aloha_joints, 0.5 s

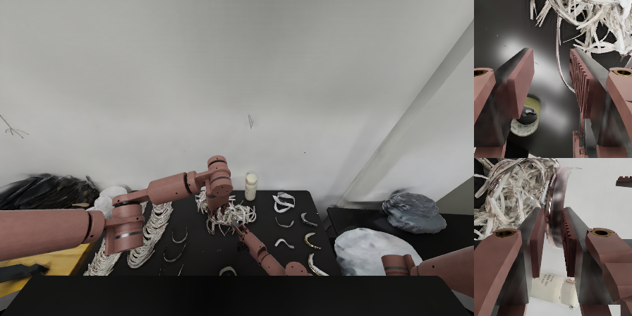R joints -84 96 31 -78 -69 37 -6, 402 9 183, 77 54 -34, 28 19 94, 13. L joints -132 -114 145 -67 -20 103 -112, 422 78 237, 8 6 -99, 57 -82 -1, 28. Torso joints 270. Base. Camera 56 0 884, 75 0 -66, 0 -100 0
[-2.303, -1.998, 2.532, -1.173, -0.343, 1.790, -1.948, 0.34, -1.471, 1.683, 0.537, -1.369, -1.201, 0.649, -0.106, 0.15, 0.270, 0.000, 0.000, 0.000]

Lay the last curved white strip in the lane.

[-2.303, -1.998, 2.532, -1.172, -0.343, 1.790, -1.948, 0.34, -1.444, 1.583, 0.509, -1.584, -0.949, 0.701, -0.329, 0.00, 0.270, 0.000, 0.000, 0.000]
